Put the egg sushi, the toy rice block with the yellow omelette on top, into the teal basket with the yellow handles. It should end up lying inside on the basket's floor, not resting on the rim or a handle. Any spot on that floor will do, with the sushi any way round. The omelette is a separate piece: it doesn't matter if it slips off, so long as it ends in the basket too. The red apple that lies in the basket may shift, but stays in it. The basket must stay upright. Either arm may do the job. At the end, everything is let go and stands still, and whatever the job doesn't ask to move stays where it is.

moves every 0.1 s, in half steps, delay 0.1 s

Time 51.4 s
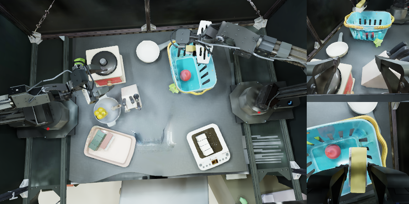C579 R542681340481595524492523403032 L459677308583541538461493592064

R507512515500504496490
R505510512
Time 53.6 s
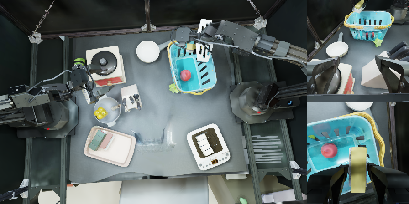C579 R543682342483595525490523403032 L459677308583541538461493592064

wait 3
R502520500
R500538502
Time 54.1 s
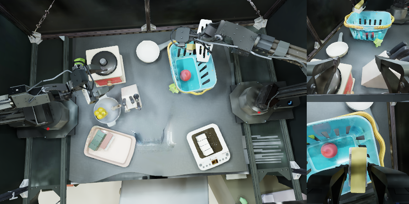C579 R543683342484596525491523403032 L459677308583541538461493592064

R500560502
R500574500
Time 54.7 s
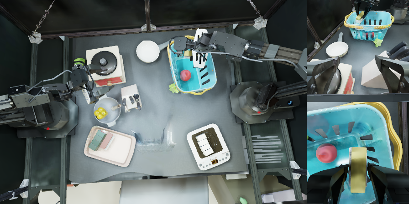C579 R542698342484596524491523403032 L459677308583541538461493592064

R500556500
R500548502
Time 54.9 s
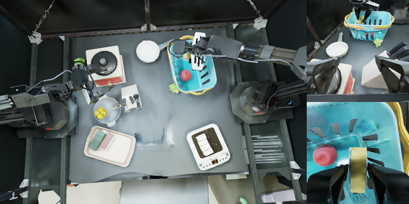C579 R542704342484596524491523403032 L459677308583541538461493592064

R500544502
R500536502
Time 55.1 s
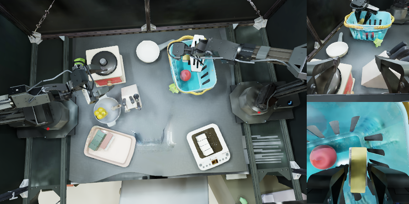C579 R542708342484596524491523403032 L459677308583541538461493592064

R502522500
R502516500
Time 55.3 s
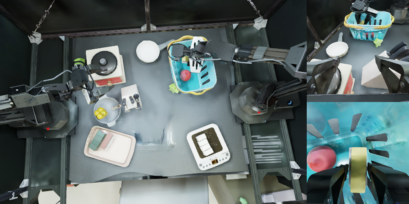C579 R542711342484596524491523403032 L459677308583541538461493592064

R502516500
R502516500
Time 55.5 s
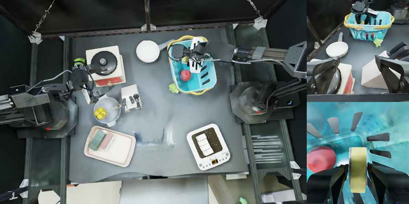C579 R542713342484596524491523403032 L459677308583541538461493592064

R502516500
R500512502
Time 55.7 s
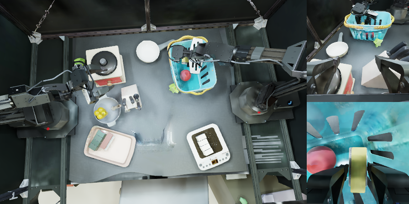C579 R542714342484596524491523403032 L459677308583541538461493592064

R500512500
R504514500
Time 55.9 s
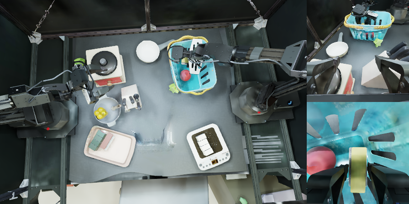C579 R542715342484596524491523403032 L459677308583541538461493592064

R502510500
R502506500
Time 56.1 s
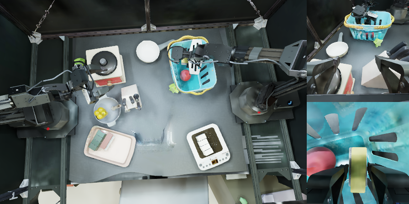C579 R542716342484596524491523403032 L459677308583541538461493592064

R502504500
hold
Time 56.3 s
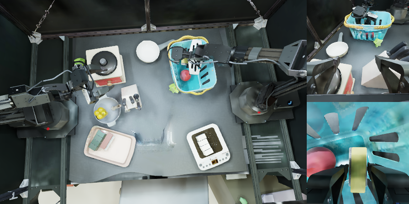C579 R542717342484596524491523403032 L459677308583541538461493592064

hold
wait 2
R502500500500502500516
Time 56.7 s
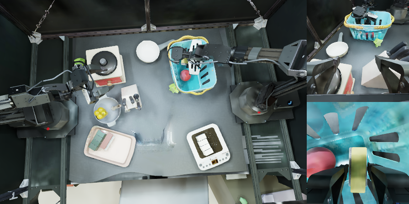C579 R542717342484596524491523403032 L459677308583541538461493592064

R500498500502500500516
R500498500502500500511
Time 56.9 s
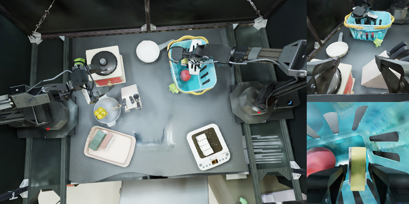C579 R542717342484596525490523403040 L459677308583541538461493592064

hold
hold
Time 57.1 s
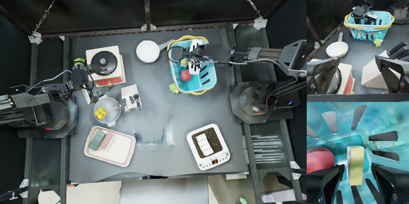C579 R542717343484595525490524403046 L459677308583541538461493592064

hold
R498500496
R498478498
R500460498
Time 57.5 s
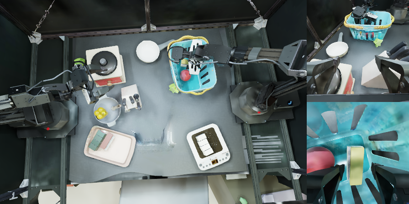C579 R543717343484596525490524403046 L459677308583541538461493592064

R496424500
R490396503
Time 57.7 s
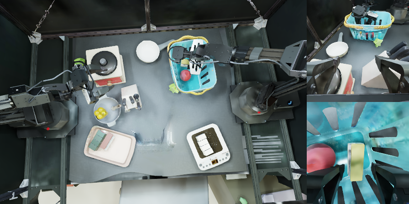C579 R544715342486596524490523403046 L459677308583541538461493592064

R490374503502498504508
R490364501502498504508
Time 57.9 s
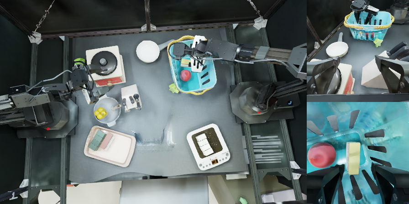C579 R544706342486596524490523403048 L459677308583541538461493592064

R492370501502500504512
R492382501502500504509
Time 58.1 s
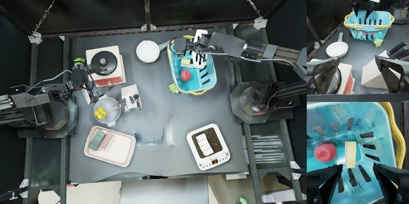C579 R544696342486596524490523403055 L459677308583541538461493592064

R494408500502498504508
R494424500502498504505
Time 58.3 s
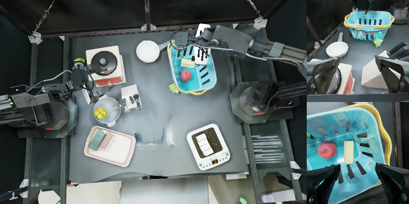C579 R544688342486596524489523403061 L459677308583541538461493592064

R492450499
R492468499
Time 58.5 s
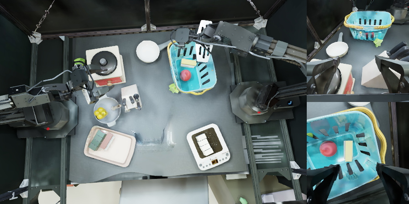C579 R544683342486596524489523403064 L459677308583541538461493592064

R492480499
R492480499502496506500
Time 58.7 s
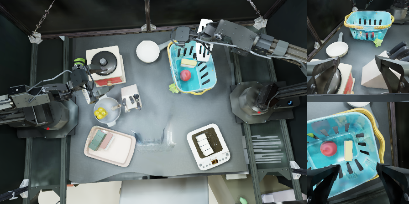C579 R544682342487596524489523403064 L459677308583541538461493592064

R492480499502496506500
R492480501502498506500
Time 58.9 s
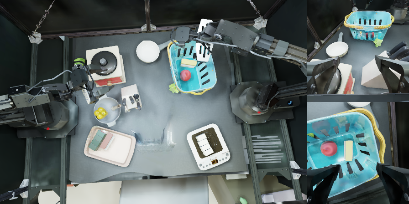C579 R544682342486596524489523403064 L459677308583541538461493592064

R494482500
R494482502
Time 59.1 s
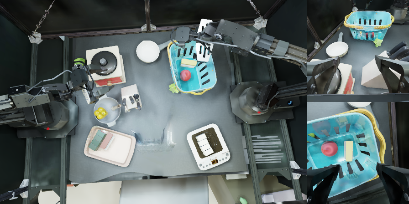C579 R543682342486596524489522403064 L459677308583541538461493592064

R494482502
R494482502
R494482502
R494482502
R494482502
R494482502
R494482502
R494482502
R494482502
R494484502
R494486502
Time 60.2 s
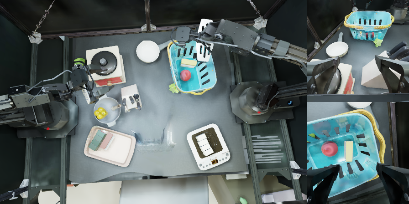C579 R543681342485596524489523403064 L459677308583541538461493592064

R496490500
R498492502
